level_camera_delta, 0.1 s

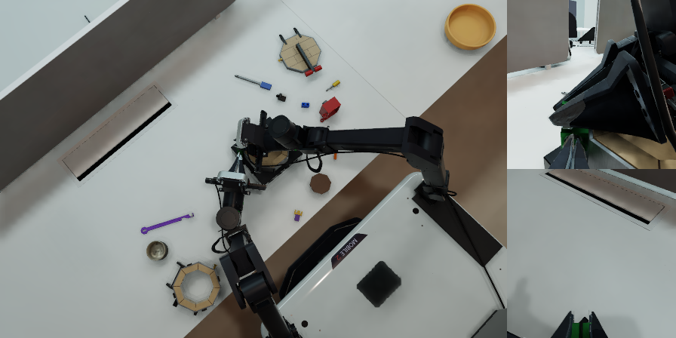R -65 1081 314, -87 49 10, 11 -1 99, 14. L -61 1091 272, 13 -5 99, 99 -3 -13, 3. Camera 1200, -2 98 22, 100 2 0

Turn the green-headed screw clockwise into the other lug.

R500500500500500500486 L496514501502495556499
